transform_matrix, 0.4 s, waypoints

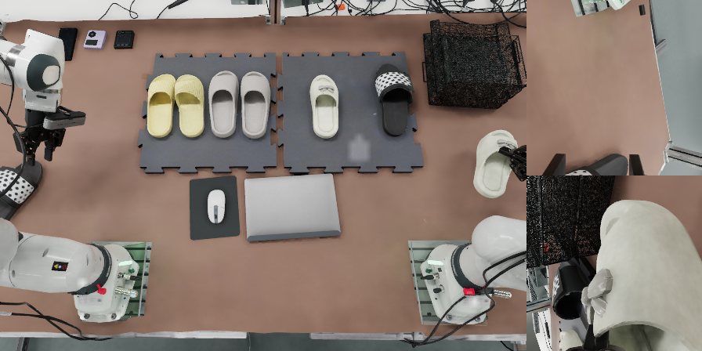R 327 -682 152, 72 46 -51, -51 -14 -85, 4. L 298 695 199, -71 33 -63, -57 27 78, 51. Camera -44 24 1036, 32 2 -95, 0 -100 -2
right matrix: 0.463 -0.512 0.723 0.327 -0.875 -0.137 0.464 -0.682 -0.139 -0.848 -0.512 0.152; gripper: 0.004
left matrix: -0.424 -0.566 -0.706 0.298 -0.905 0.266 0.330 0.695 0.001 0.780 -0.626 0.199; gripper: 0.051

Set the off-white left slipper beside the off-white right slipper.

right matrix: 0.468 -0.512 0.720 0.333 -0.874 -0.148 0.463 -0.688 -0.130 -0.846 -0.516 0.238; gripper: 0.000
left matrix: -0.189 -0.631 -0.752 0.287 -0.982 0.144 0.126 0.725 0.029 0.762 -0.647 0.221
